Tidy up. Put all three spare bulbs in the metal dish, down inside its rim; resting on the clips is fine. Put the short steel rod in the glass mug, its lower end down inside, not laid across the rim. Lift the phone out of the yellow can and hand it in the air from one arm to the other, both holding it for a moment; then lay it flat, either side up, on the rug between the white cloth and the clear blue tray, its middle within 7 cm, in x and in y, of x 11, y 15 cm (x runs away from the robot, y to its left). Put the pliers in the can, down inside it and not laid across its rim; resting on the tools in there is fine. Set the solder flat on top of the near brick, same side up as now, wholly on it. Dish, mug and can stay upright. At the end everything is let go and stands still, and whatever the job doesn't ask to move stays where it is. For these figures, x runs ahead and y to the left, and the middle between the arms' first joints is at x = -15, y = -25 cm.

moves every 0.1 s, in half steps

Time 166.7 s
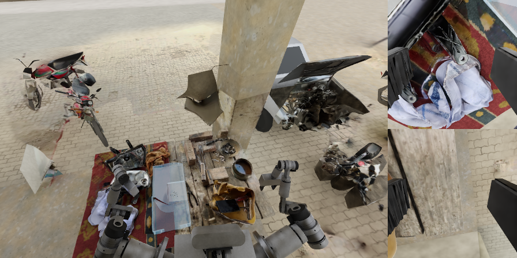C546 R626780377505600500600495507072e635761337 L399766362500600500579500439072e381750329

R489478499501492510500
R477456499503482522500
R473448502503480524500
R473448500503480524500
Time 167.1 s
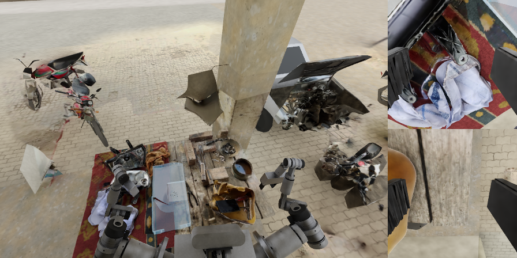C546 R622771376490600500598509519072e635758342 L399766362500600500579500439072e381750329

R473446502504480526500e508474531
R473448502503482524500e517472528
R475450500503482524500
R475448500503480524500
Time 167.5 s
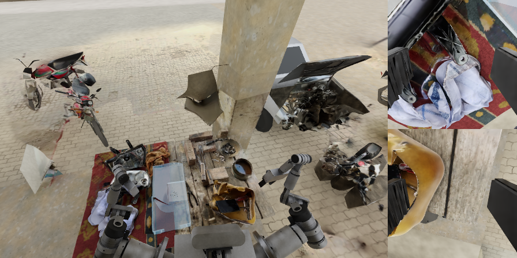C546 R617761376474597500592525532072e638753347 L399766362500600500579500439072e381750329

R475446500503478524500
R475448500503480524500
R485472500502490514500
R494492502
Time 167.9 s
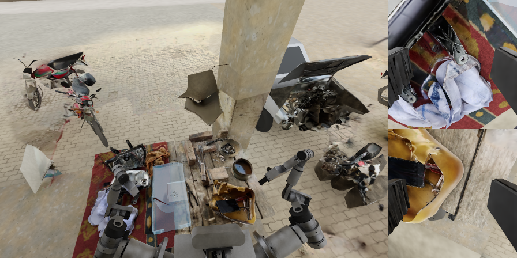C546 R612752375460592497582537543072e640748351 L399766362500600500579500439072e381750329

hold
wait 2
R492500500501494502500e494500502
R473502502503480501500e487500506
R449504503503464503500e474498512
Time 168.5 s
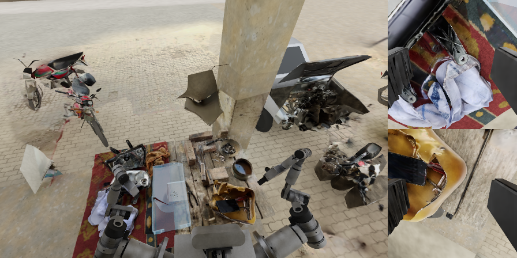C546 R609752375460591494577537552072e638748353 L399766362500600500579500439072e381750329

R427506500504448505500e463498516
R408508495504436507500e456496520
R396510490503428510500e450494522
R388510483504422511500e445490524
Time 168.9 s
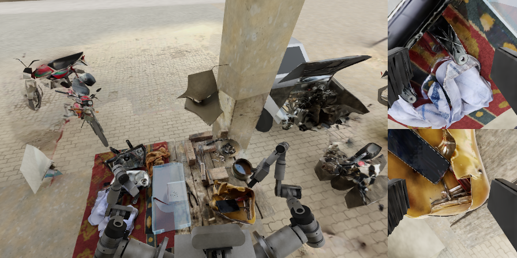C546 R589754374462589476539539583072e629746357 L399766362500600500579500439072e381750329

R387510473502422512500e443486524
R391514467500422513500e442484522
R401516464499426511500e442482522
R410516461499434509500e446480521
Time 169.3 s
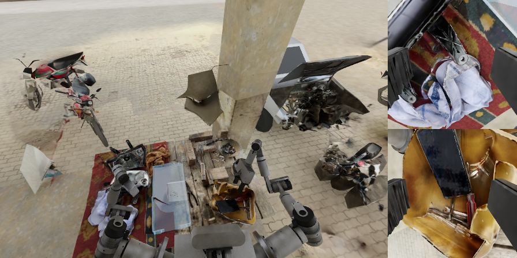C546 R569757368471586458491541591072e618744361 L399766362500600500579500439072e381750329

R426516464498442507500e453480517
R440516468496450508500e459480515
R454516474497462505500e468484510
R467510483499474504500e475488508
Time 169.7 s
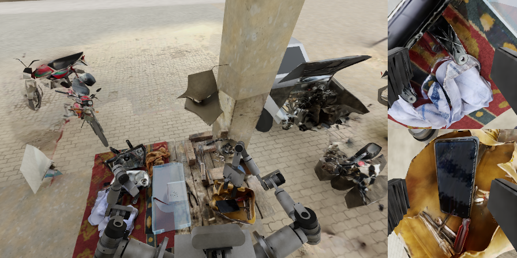C546 R555761361484584448456541580072e610740364 L399766362500600500579500439072e381750329

R480506489499486503500e485492505
R492502496e494496502
hold
hold
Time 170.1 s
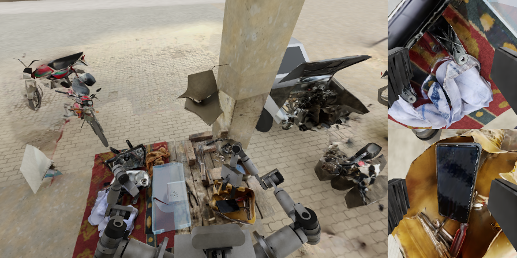C546 R553762360486583446451542577072e608739364 L399766362500600500579500439072e381750329

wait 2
R499512498
R499524496498500501500
R498528494
R498528494496502501500
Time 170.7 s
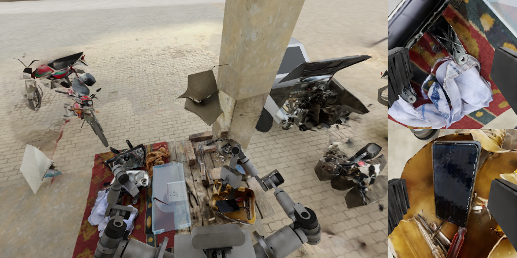C546 R552765359486583446450542576072e609741364 L399766362500600500579500439072e381750329

R498526494
R501526496496502501500
R500528494
R499520496e493518485
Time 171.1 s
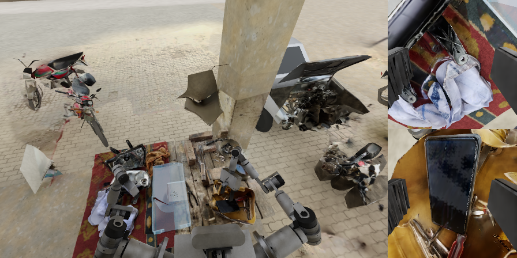C546 R552772358484581444451543576072e611744361 L399766362500600500579500439072e381750329

R499520496498502501500e491518484
R498524492
R500528492496502499500
R500526492
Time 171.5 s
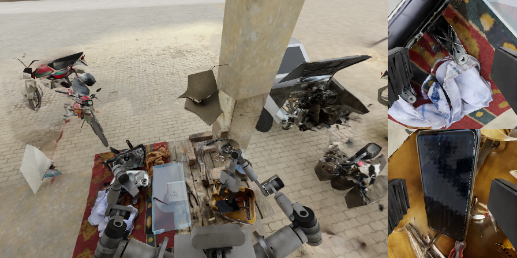C546 R552776357483580442452544576072e610747358 L399766362500600500579500439072e381750329

R500528492496500501500
R498526494
R501518496498502501500
R501516489
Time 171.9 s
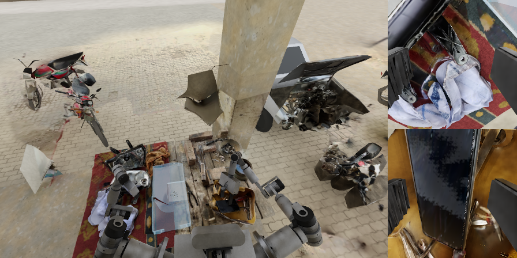C546 R552781356482579441452545575072e611750356 L399766362500600500579500439072e381750329

R498520482
R499516484
R499514484
R498516482e495518478
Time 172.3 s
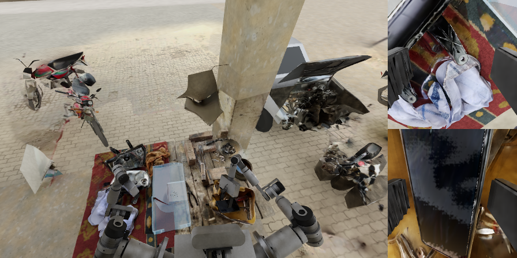C546 R551785352482579441452545575072e612753353 L399766362500600500579500439072e381750329

R499514484e494516481
R498514482
R500516479
R499514484
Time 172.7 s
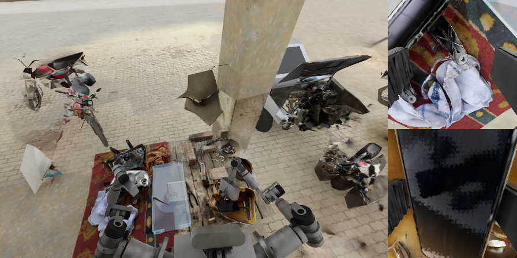C546 R551788348482579441452545575072e612756350 L399766362500600500579500439072e381750329

R496510495500500500495
R495508504500500500495
R495506506500500500490
R497504505500500500490
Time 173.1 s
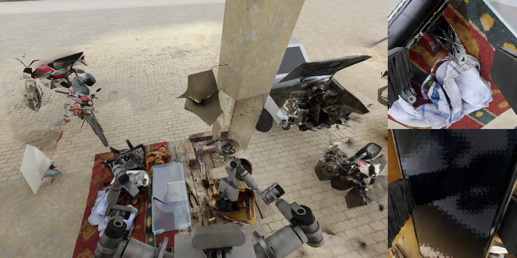C546 R550789348482578441451545575062e612756349 L399766362500600500579500439072e381750329

R499500503500500500490
R501498502500500500490
R503496503500500500490
R503494503500500500490
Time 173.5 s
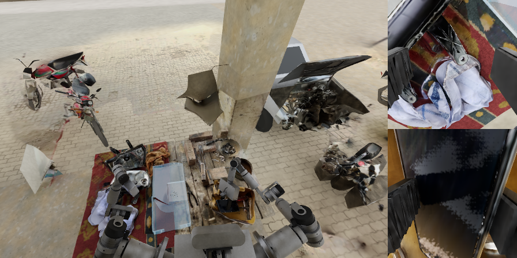C546 R550789349482579441451545575053e612756350 L399766362500600500579500439072e381750329

R503494503500500500490
R503494503499500498490
R505492503499502498490
R505490503500500500490
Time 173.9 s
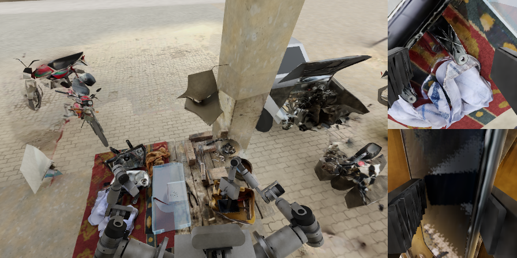C546 R551787350482578441452546575039e612755351 L399766362500600500579500439072e381750329

R506490505500500500490
R506490505500500500490
R505490503500500500490
R504490501500500500490
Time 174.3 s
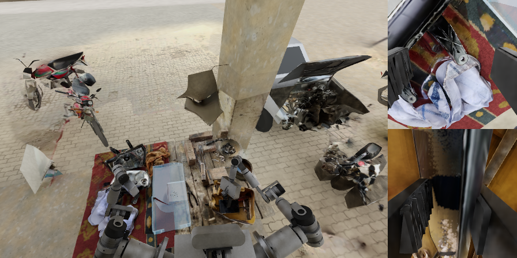C546 R553785350482578440451546574028e612754351 L399766362500600500579500439072e381750329

R506490500500500500490
R507490502500500500490
R506488500500502500490
R508488498500502500490
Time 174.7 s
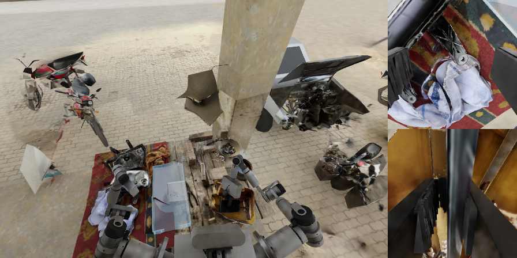C546 R554782350482578440452546575017e613754352 L399766362500600500579500439072e381750329

R510488497502500499490
R509488495503498501492
R510490493501500502494e498506492
R510490493500500500495e497506490
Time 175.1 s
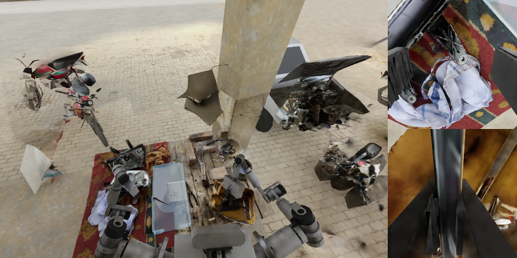C546 R556780349482579441452545575009e613755351 L399766362500600500579500439072e381750329

R509490489500500500495
R510490486500500500495
R508484491500500500505
R504476499
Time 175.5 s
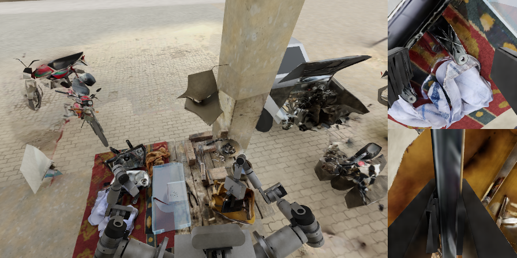C546 R558777347482579441452545575009e613755350 L399766362500600500579500439072e381750329

R505462503
R507448502
R508434504
R508424506e490466535
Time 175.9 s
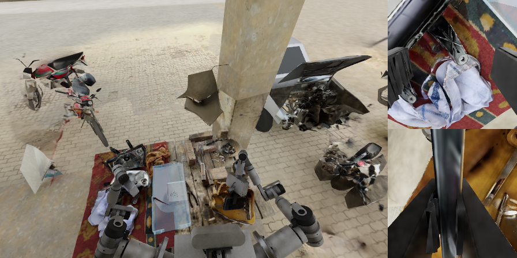C546 R560765347482579441452546575009e611752354 L399766362500600500579500439072e381750329

R503454503e499476523
R501490502
R500500500
hold
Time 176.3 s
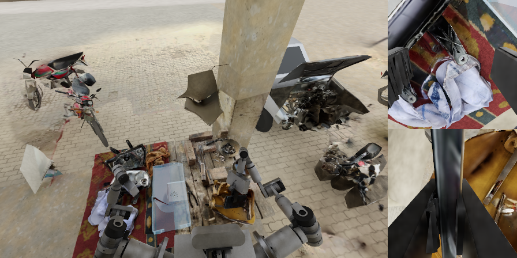C546 R560761348482579441452545575009e610749356 L399766362500600500579500439072e381750329

hold
R488492508508498512490
R476482518518494524491
R473478521523494526491
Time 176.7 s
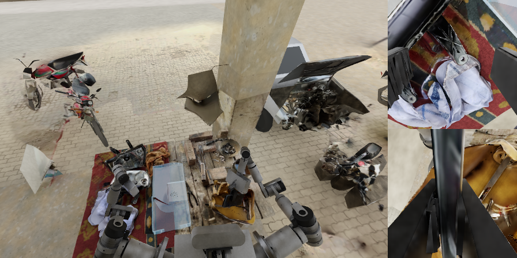C546 R557759350474581447446533577009e611749357 L399766362500600500579500439072e381750329

R472480519523494526491
R472480519525494526491
R472480519524494524491e518496505
R472478519523494526491e518498503
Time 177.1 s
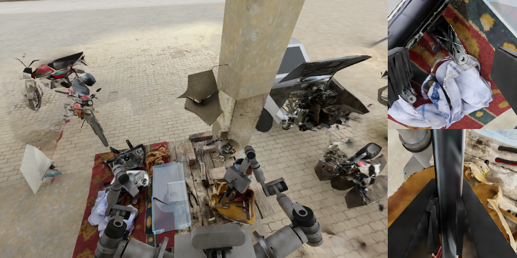C546 R551755354462583459438510578009e613748358 L399766362500600500579500439072e381750329

R475478520523494526491
R474480518522496524491
R472480519525496526491
R474480518524494524491
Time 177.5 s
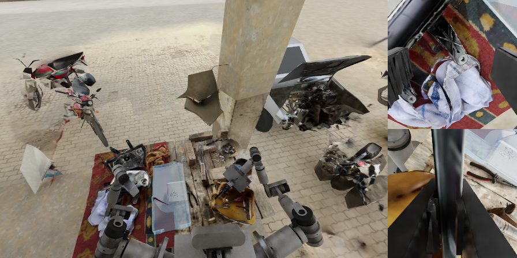C546 R544750358445579474436480574009e617749356 L399766362500600500579500439072e381750329

R474480518522494524491
R472480519523494526491
R472480519523494526491
R474480517523494526491
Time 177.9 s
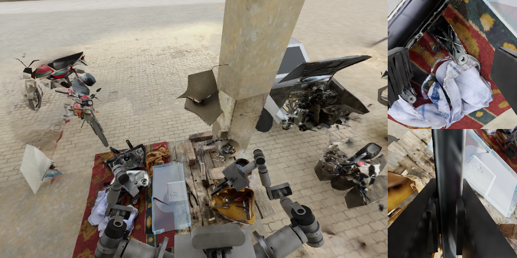C546 R538745363431570484439454565009e619752353 L399766362500600500579500439072e381750329

R474480517523494526491
R474480518522494524491
R474480517522494524491
R472478517523496526491
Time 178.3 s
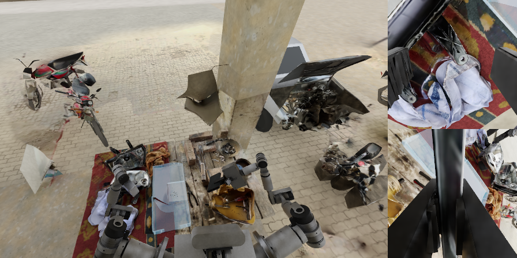C546 R532741367418557492448432552009e622756348 L399766362500600500579500439072e381750329

R474480517523496526491
R474480517522494524491
R472480517522494524491
R474480517522494524491
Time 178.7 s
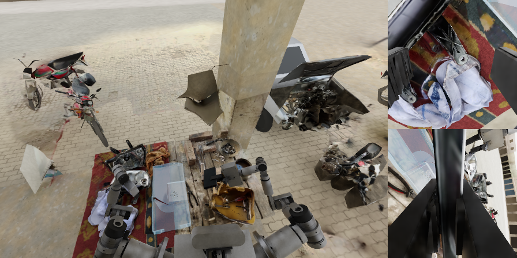C546 R527736370410543497459417537009e622761342 L399766362500600500579500439072e381750329

R474480517522494524491
R474482517523494526491
R473482515521494527491
R473480515520494525491
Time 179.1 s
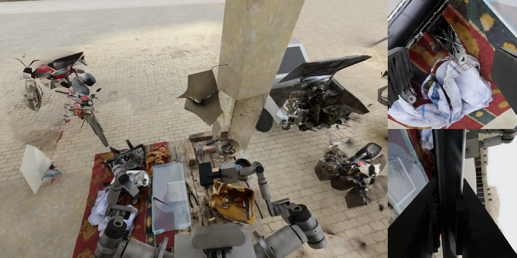C546 R520732374403522499478404517009e619765334 L399766362500600500579500439072e381750329

R474478517520494525491
R474478517523494526491
R472478517523494526491
R484488509510496513491
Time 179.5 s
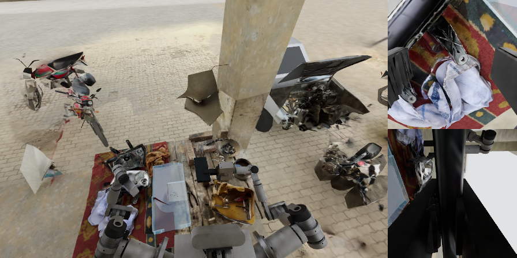C546 R515728378400506497494400501009e614767331 L399766362500600500579500439072e381750329

R496496501
hold
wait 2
L503500501e500500500
L514502506501504496500e498498501
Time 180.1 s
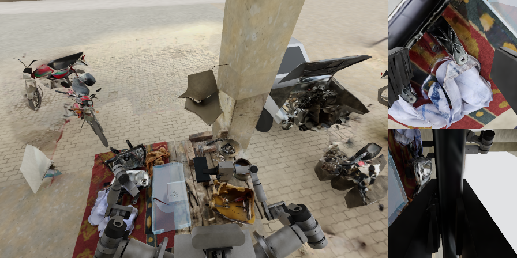C546 R514727378400505496495400501009e613767331 L399766362501600500578500438072e381749329

L528504510501508491500e496498499
L539506511501510489500e496496499
L554506512502514485500e494494500
L569506512502516480500e492494500
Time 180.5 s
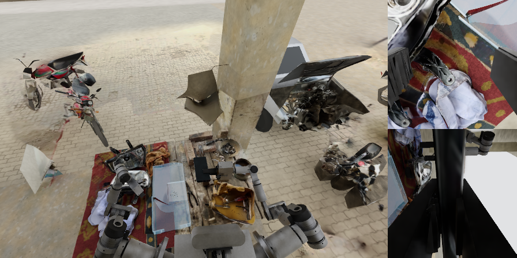C546 R514727378400505496495400501009e613767331 L410767365512599502572493431072e380748329

L580506508499518477500e490492501
L590504501496518474500e490490501
L601500494495516470500e487490500
L608496485493516464500e487490498
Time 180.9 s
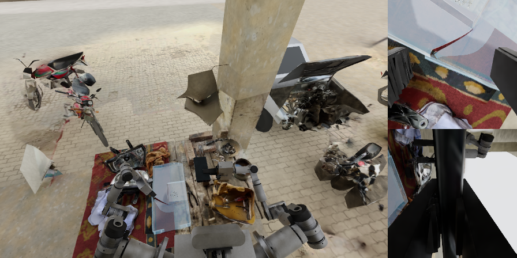C546 R514727378400505496495400501009e613767331 L432767365533594497559476423072e377746330

L612490476491516463500e487490498
L614480469486512461500e487488500
L613472465481508460500e485486500
L611462465481504458500e485486500
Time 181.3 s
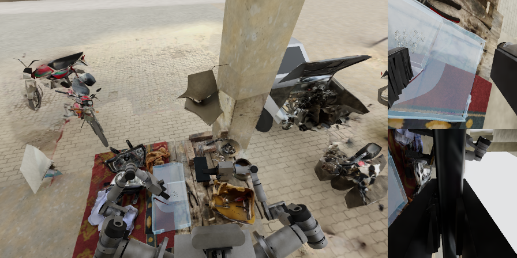C546 R514727378400505496495400501009e613767331 L457762359560578484541452422072e374744329

L602454464477502459500e487488500
L595446468473498460500e487486500
L591438476470492459500e485486500
L580434488469488460500e485486498
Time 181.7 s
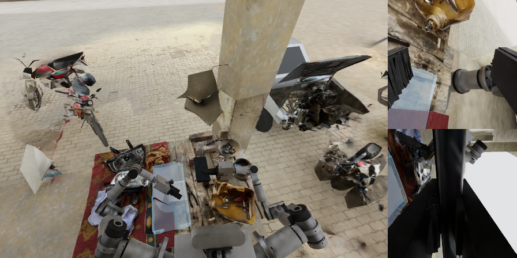C546 R514727378400505496495400501009e613767331 L479749353583549473523426436072e372741329

L570434501466484465500e487486500
L560434517465480467500e489488499
L549440531465478469500e489488497
L538446542466476473500e489488497
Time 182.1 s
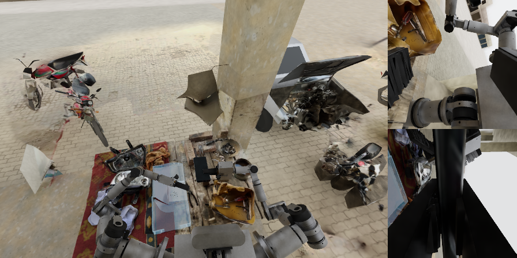C546 R514727378400505496495400501009e613767331 L491734358596520478510409461072e369738329

L529456552468474477500e489488497
L520466559468472479500e489490497
L511478562469474482500e491490497
L505488561473476487500e493492498
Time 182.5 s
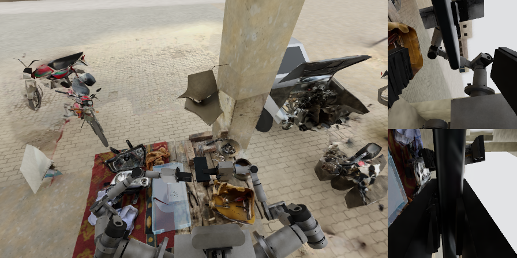C546 R514727378400505496495400501009e613767331 L495727371600501496501401484072e367736329

L501494558476478491500e494492500
L499498551479480492500e494494500
L496502541484484495500e496494499
L497504530488488495500e497496499
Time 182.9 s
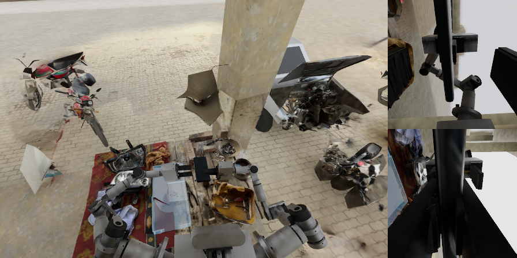C546 R514727378400504496495400501009e613767331 L495727381599496510496400499072e366735329

L497504518495494497500e498498501
L499502504e500500500
hold
hold
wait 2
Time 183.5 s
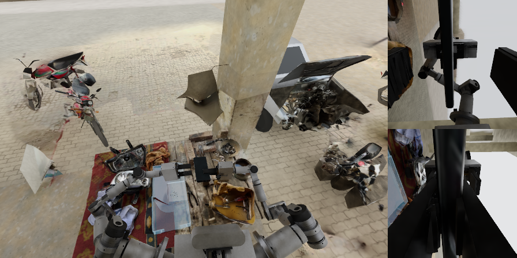C546 R514727378400504496495400501009e613767331 L495727383599495512495400500072e366735329

L511500501500500500464
L523500501498500501464
L523498501498500501488
L523498501
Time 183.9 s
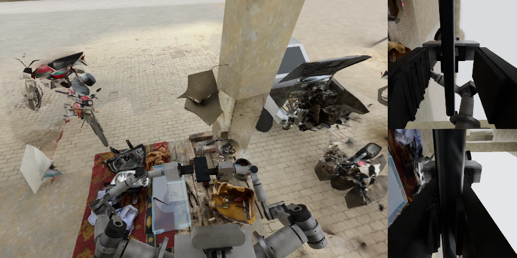C546 R514727378400504496495400501009e613767331 L498727384599496513496400501038e368734331

L526498502
L523498501
L521498500
L521498502
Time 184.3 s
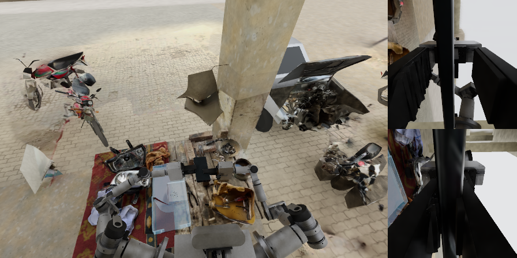C546 R514727378400504496495400501009e613767331 L503727384599496512496400501037e371734334

L521498502
L515500502
L506500500500500500463
L500500500500500500463
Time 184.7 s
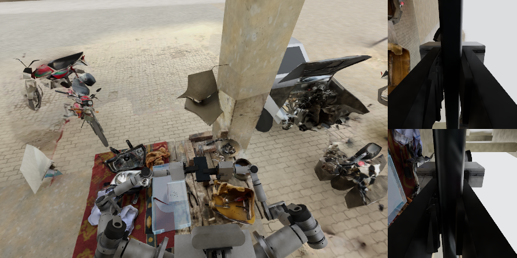C546 R514727378400504496496400500009e613767331 L506728384599496512496400501010e373734335

L500500500499500498489
L500498500500500500492
L500498500500500500492
L500500500502500499492
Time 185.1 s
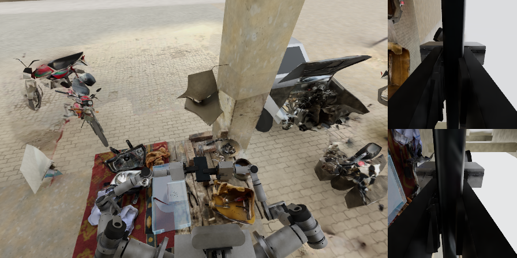C546 R514727378400504496496400500009e613767331 L506728384599496512496400502009e373734335

hold
hold
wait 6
R500500500500500500539
R500500500500500500539
